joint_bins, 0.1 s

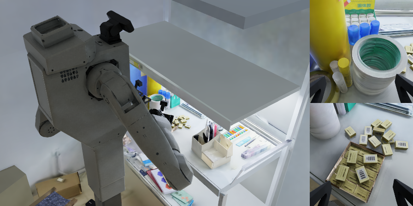R joints -15 -46 63 125 -59 -31 -42, 403 1 111, 63 42 -65, 55 -84 -1, 80. L joints -32 3 2 -126 4 27 1, 435 243 128, 92 -1 -39, 0 -100 1, 89. Camera -546 -1255 1308, 47 68 -56, 82 -58 0

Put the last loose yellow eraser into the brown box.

130 127 129 130 130 130 128 226 128 128 128 128 128 128 128 253
